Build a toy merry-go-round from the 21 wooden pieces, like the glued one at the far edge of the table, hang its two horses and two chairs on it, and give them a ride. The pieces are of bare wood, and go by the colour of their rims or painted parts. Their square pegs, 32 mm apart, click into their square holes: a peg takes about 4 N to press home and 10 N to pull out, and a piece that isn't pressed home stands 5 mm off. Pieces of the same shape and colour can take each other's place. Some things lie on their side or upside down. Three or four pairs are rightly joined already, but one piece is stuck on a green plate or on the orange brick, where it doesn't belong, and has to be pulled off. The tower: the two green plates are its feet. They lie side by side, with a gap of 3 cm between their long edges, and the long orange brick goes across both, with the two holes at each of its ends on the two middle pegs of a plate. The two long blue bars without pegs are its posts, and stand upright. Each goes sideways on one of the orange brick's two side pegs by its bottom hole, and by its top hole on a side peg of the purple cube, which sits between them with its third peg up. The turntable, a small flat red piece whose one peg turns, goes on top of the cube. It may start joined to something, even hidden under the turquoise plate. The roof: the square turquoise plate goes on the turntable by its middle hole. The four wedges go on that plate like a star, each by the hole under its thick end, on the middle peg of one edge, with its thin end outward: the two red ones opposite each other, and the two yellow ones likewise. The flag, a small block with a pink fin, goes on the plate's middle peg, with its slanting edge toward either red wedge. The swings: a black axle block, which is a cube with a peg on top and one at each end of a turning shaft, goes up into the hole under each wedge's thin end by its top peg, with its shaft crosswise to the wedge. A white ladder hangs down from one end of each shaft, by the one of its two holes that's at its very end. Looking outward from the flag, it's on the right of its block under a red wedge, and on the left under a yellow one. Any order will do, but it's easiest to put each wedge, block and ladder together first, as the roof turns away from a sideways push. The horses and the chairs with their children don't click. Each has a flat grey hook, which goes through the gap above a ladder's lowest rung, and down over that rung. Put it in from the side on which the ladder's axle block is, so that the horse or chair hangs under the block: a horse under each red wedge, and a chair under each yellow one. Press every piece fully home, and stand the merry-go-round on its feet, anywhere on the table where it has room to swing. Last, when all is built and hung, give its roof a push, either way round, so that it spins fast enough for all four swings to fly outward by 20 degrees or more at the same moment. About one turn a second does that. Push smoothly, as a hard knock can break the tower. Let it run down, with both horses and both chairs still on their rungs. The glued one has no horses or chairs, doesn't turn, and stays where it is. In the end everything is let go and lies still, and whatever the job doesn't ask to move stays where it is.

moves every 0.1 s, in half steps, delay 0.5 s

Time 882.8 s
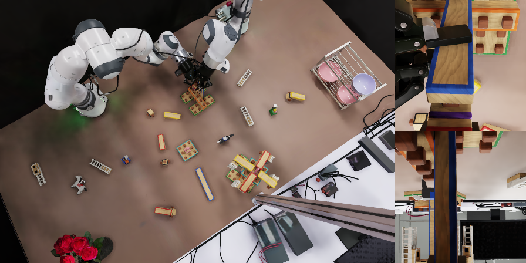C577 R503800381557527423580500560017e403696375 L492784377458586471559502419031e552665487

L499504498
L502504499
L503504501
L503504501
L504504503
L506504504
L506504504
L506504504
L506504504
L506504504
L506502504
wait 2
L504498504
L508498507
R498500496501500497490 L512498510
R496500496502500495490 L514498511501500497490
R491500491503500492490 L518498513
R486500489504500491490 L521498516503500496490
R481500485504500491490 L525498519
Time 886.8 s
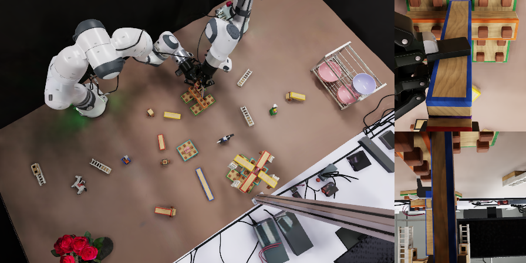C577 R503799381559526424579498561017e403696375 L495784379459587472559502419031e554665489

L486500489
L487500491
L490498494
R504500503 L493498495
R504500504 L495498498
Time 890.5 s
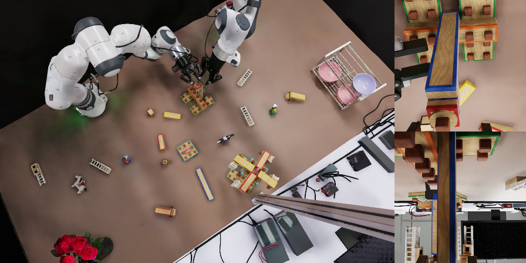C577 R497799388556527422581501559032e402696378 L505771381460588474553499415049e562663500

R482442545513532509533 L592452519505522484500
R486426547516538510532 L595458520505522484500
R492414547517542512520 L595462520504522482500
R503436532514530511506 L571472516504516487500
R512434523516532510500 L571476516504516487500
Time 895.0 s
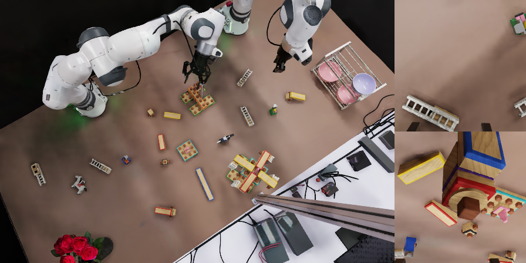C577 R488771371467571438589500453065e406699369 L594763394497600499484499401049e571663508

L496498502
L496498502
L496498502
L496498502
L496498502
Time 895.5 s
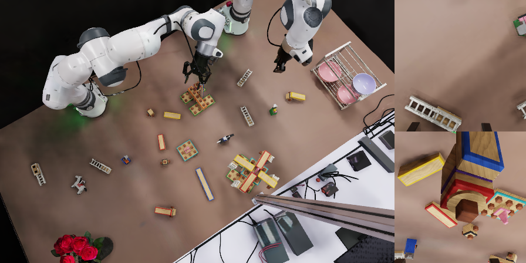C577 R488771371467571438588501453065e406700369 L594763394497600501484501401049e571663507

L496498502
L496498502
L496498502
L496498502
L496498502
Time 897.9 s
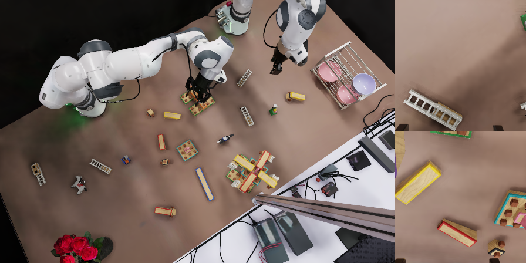C577 R488779353457581461570502429065e405699355 L589767396496600502489501401066e571663507

R471538419503550483500 L406530482492474520500
R471540420502550481500 L406530482492474520500
R471540420502550481500 L406530482492474520500
R471540420501550479500 L408530481492474520500
R470538421499550480500 L410532480492474520500
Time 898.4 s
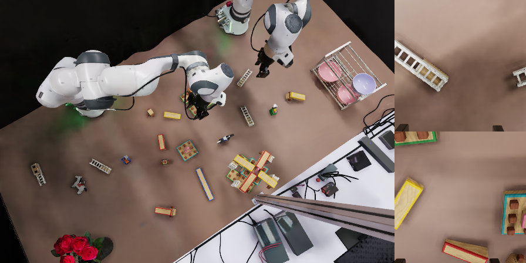C577 R487787339458588479549503413065e401698343 L572773394487599498503499400066e570663507

R470538421497550481500 L411532479494474519500
R468538422497550481500 L411534479493472517500
R469538424497550481500 L412536477493472517500
R469538424497550481500 L414540476495472516500
R470536426496550482500 L416542475495472516500
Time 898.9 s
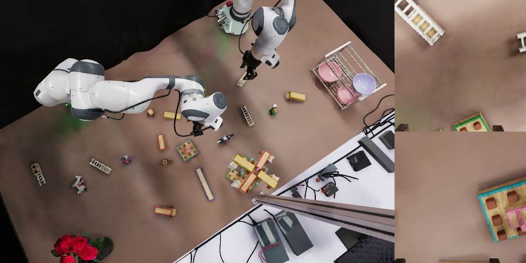C577 R486795322466594495521502402065e395696333 L554778393478597493518497402066e569663506

R472536427494548483500 L417544472496472515500
R473532433495546485500 L419544471496472515500
R474530439493544486500 L419546471496472515500
R477526445494540487500 L423546471496472513500
R479524448494538487500 L428546471496474511500
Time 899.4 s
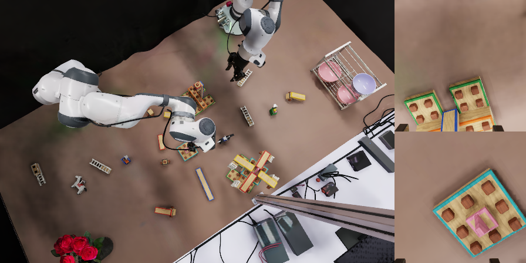C577 R484803308477597503495502400065e389694326 L538781392470594487531496405066e568663505

R479520453495536489500 L437544473496474511500
R480520456495534489500 L445540474497476508500
R481518458494532492500 L455536473496480506500
R482518460494532492500 L462532470496482506500
R485520461494532492500 L473528469496484504500
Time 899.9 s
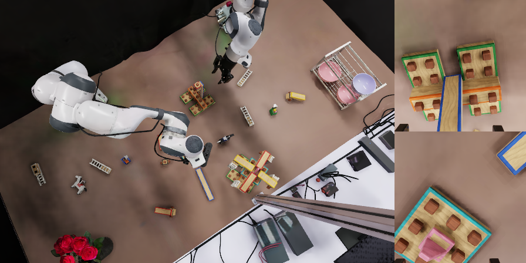C577 R483811292490599504468501405065e385694321 L519786390462590480545499411066e563663499

R488520459494530492500 L481526467495488503500
R489524452493534490500 L494522470496492500500
R493528445493536490500 L504520471495494498500
R503530438492540488500 L509518473496496496500
R512534434489542487500 L512516474496496496500
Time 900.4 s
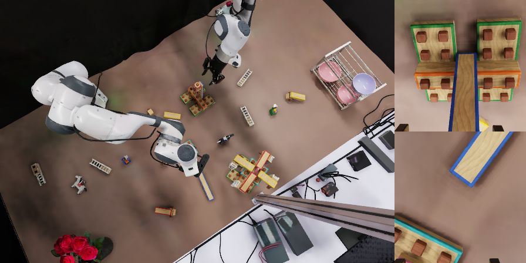C577 R483814282498600501451500413065e383695319 L507790390458587475555503417066e559663495

R531526442487544488500 L510516475496498496500
R551516450486544489500 L510516475496498496500
R565500474486542489500 L509516478
R568490493485536492500 L505514484
R557486503486532494500 L504510489
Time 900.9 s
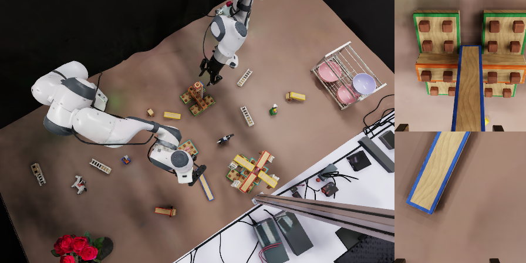C577 R482817271505600496435500424065e383695318 L504791389458587474558504419066e557664492

R538492501487522497500 L502502495
R528496497488518499500
R517498494488516499500 L501494502
R513498491488516499500 L500494504
R513496494488514499500 L501494506
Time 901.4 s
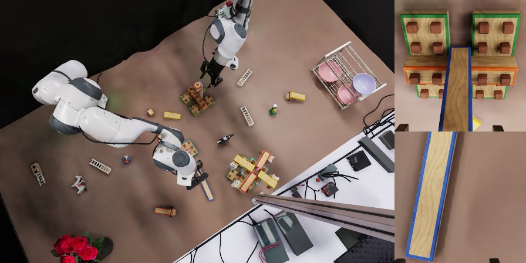C577 R489816265511599488419502442065e387698320 L505793387459587472559501419066e555664490

R511496495489512501500 L501494506
R509496496489512501500 L501494506
R507494496489512501500 L501494506
R504494496489512501500 L501494506
R502496495490508503500 L501494506
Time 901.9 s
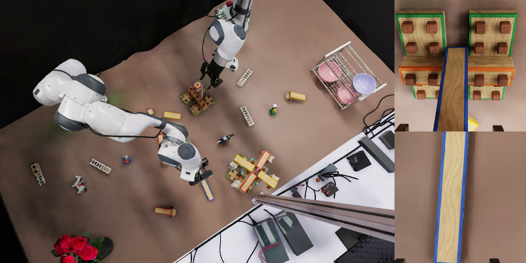C577 R496813268512598483412502452065e390698324 L505794385460587472559501419066e554665489

R498496492492506502500 L501496506
R495498489493504504500 L502498508
R491500487493504504500 L504500507
R491500487493504504500 L503502505
R492500488493504504500
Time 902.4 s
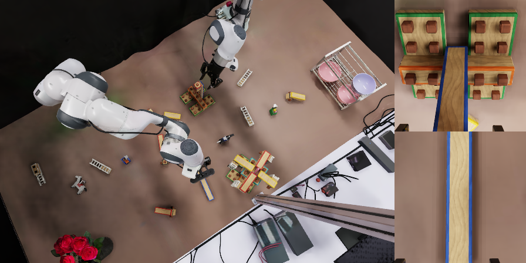C577 R499812270512597480410502457065e392698325 L505794385460587472559501419066e554665489

R494500492495502503500
R496500497
hold
hold
hold
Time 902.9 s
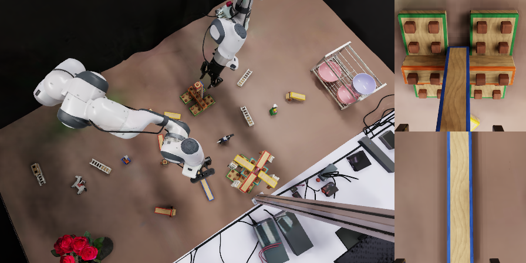C577 R499812269512597479409502458065e392698326 L506793386459587471559501419066e555665490

hold
hold
hold
hold
R504504489 L499512498
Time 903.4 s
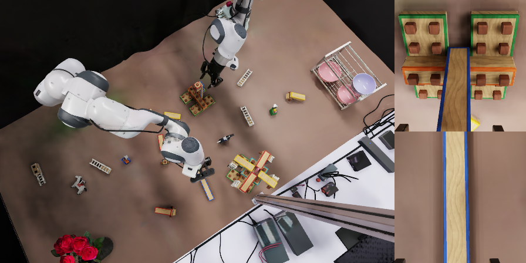C577 R498812268511597477409500459065e393698326 L506793386459587472559501419066e555665490

R507510479 L502526499
R516520461 L499544498
R526532445 L496562496
R536548437 L487572488
R541562435 L479576479
R543574438 L473570469
R539578445 L472564467
R533566459 L479552470
R530560470 L483542475
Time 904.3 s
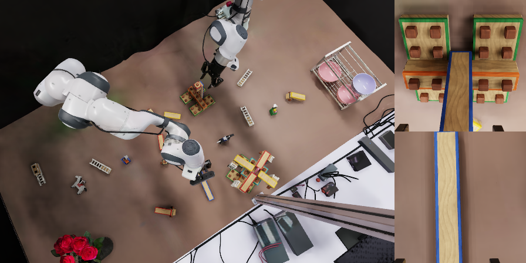C577 R498812264509596475408499460065e393700325 L506797388458586471558502419066e553665488

R525554479 L487534478
R521548483 L488528481
R516540487 L492524484
R514536488 L493522486
R514534488 L494522487
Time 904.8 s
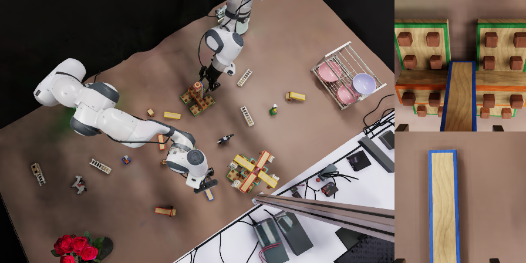C577 R502820256509596475408498461065e398711321 L503805386457586473558503419066e547668480

R514534488 L494522487
R513532491 L494522487
R513532491 L494522487
R513532491 L494524487
R513530491 L494522487
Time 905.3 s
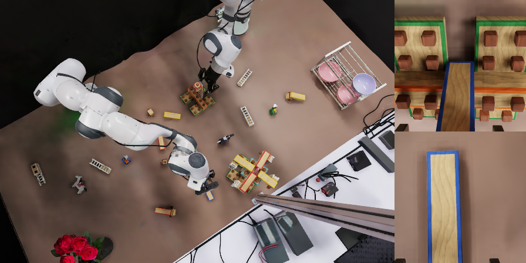C577 R503827253509596475408498461065e400717320 L501808384457586473558503419066e545670477

R514530493 L496520488
R514526493 L496518488
R513522494 L497518490
R513520496 L497518490
R512518496 L498516492
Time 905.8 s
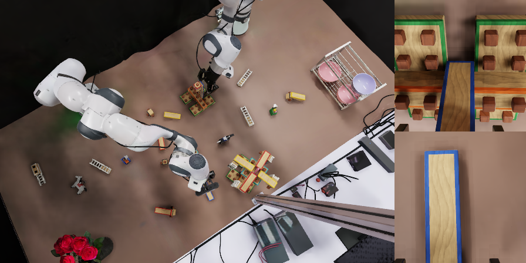C577 R504829252509597475408498461065e400719319 L501809384457586472558503419066e544670477

R512518496 L498512492
R512518496 L499508494
R511514499
R509510500
R507502501 L503494501
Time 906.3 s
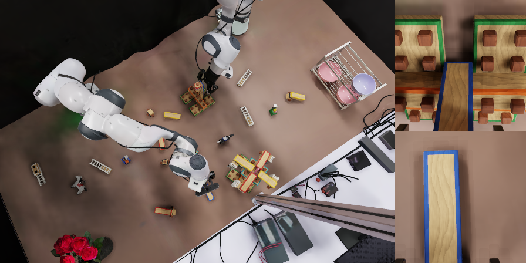C577 R504830252509597475408498460065e401721319 L501810383459587472558502419066e543671476

R504498503 L502494504
R502494504 L502494504
R499496503 L502494504
R497496504 L502494504
R497496504 L502494504
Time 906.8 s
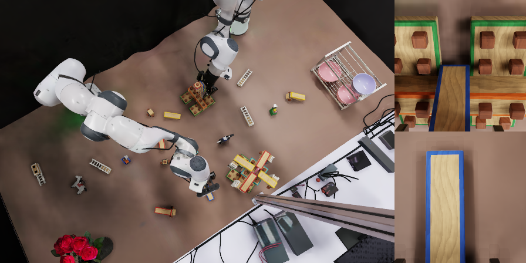C577 R505833251509597476409499459065e401724318 L500812382460587472559501419066e542672474

R497498504 L502494504
R496498504 L500494504
R496498504 L500494504
R496498504 L498496505
R496498504 L501498506
R496498504 L501500506
R495498503 L503500505
R495498503
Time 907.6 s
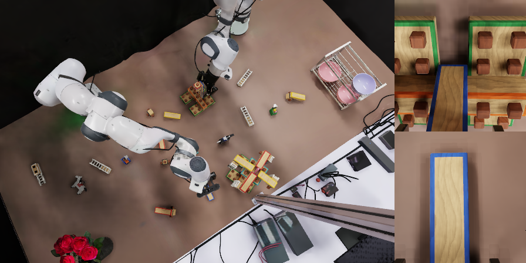C577 R506833251511597477409500459065e401724318 L501812382460587472559501419066e542672474

R496496502
R496496502
R496496502
R497498499
hold
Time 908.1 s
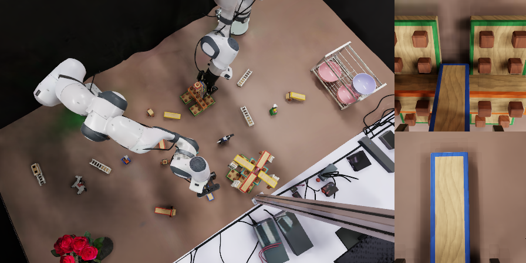C577 R506833251511597477409500459065e401724318 L501811382460587471559501419066e542672474

hold
hold
hold
hold
R501500502500500500460 L497500499501498502460
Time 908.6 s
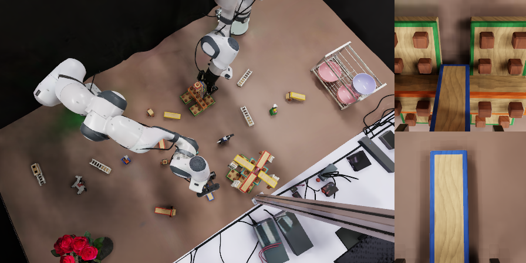C577 R505833252510597477409500459065e401723318 L501811383460587471559501419066e542672474

R501500502500500500460 L497500499501498502460
R500500500498500501460 L497500499501498502460
R500500500498500501460 L499500498500498500460
R500500500498500501468 L499500498500498500468
R500500500498500501469 L499500498500498500469
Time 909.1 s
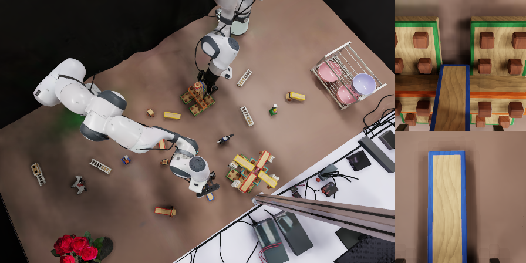C577 R505833251510597477409500459065e401723318 L501811383460587471559501419065e542672474

R500500500498500501469 L499500498500498500469
R500500500498500501469
hold
hold
hold
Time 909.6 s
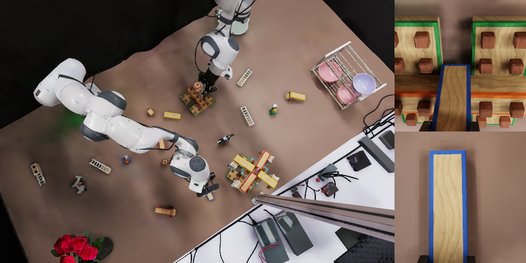C577 R505833252510597477409500459031e401723318 L501811383459587472559501419032e542672474

hold
hold
hold
R498500496
R498500496
R498500496
R497500495
R497500495
R498500496
R498500496
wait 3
R499482498
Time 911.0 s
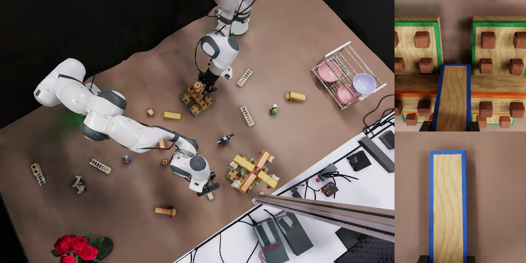C577 R505833252510597477409500458031e401723319 L500811383459587471559501420032e542672474

R500464500
R499442503504502500490
R497428508509504500490
R491422522519506502490
R490424538528508502490
R489426555537510502490
R490424565543510501490
R490422574547510501490
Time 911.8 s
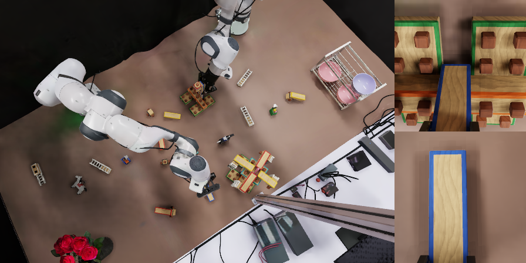C577 R506829251510596475409499459031e401721319 L500811383460587471560501420031e542672474

R492416578551510499490
R495412583552510496490
R496410585552510496490
R495408588554510496490
R496408589554512496490
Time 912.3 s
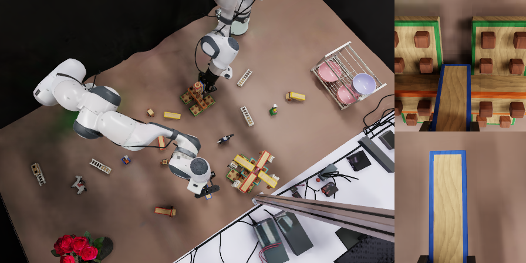C577 R503815256505599487406501467031e398714319 L501811383460587471560501420031e542672474

R496406589553516494490
R496404589553518494490
R495404592553520494490
R492404596552520492490
R490412597549520491490
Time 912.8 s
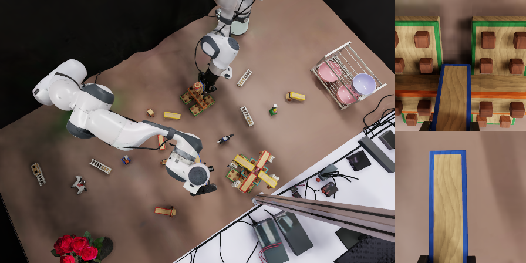C577 R499801269502599513403505477031e394709318 L500811383460587471560501420031e542672474

R487422598547520492490
R482432603546520493490
R479438606545520491490
R477446610543520492490
R478452607540522491490
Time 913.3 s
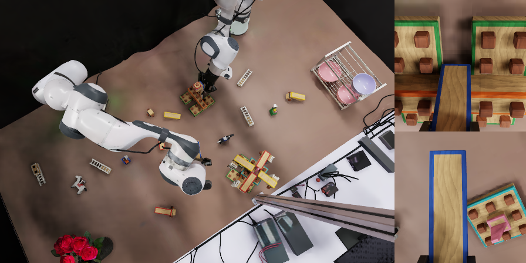C577 R496787284506592539401510492031e389704317 L500811382460587471559501420031e542672474

R479462606538524490490
R479468606537526488490
R479476606534528487490
R479482605534528487490
R479490600531528487490
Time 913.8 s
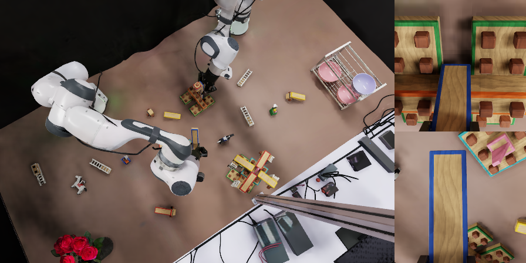C577 R493778300513580559401510508031e382695318 L500811382460587471559501420031e542672474

R481496597530528483490
R484500593527530482490
R485504590527530482490
R485508586525532483490
R487510582522532482490
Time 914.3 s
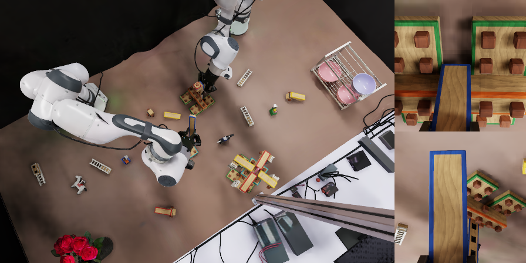C577 R488778319524566571404507526031e374686322 L500811382460587471559501420031e542672474

R490512579521534483490
R491514576519534484490
R492516573516534483490
R495518570516536483490
R496516564514536484490
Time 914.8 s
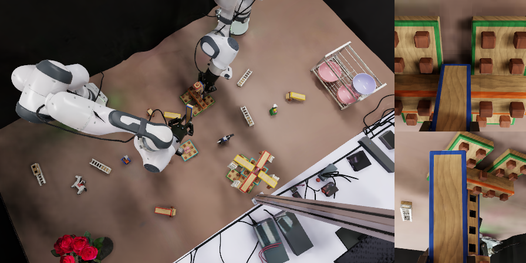C577 R484784336540551576410504544031e368680326 L500811382460587471559501420031e542672474

R501514555513534485490
R508500534506524486490
R514496524504522487490
R522490518504522485490
R526490516504520485490
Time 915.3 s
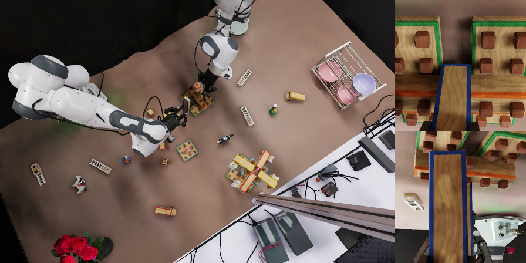C577 R479793352557538572422500562031e367678329 L500811382460587471560501420031e542672474

R524492517504518485490
R527492513504516487490
R530490510504516487490
R534490510504514487490
R535488507503512487490
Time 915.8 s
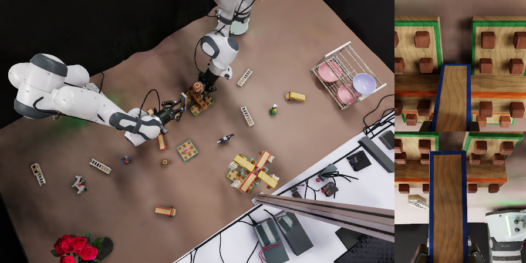C577 R475799361568533566431498572031e367677329 L500811382460587471560501420031e542672474

R537488506503512487490
R538488508502512486490
R537488506502512486490
R536486504503510487490
R537484502501508488490
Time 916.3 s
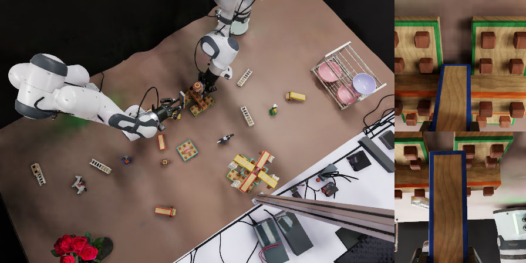C577 R473801364572532562436497576031e368678329 L500811382460587471559501420031e542672474

R539480498501508488490
R539478498501506488490
R539478498501506488490
R537480497501506488490
R530486494500504491490
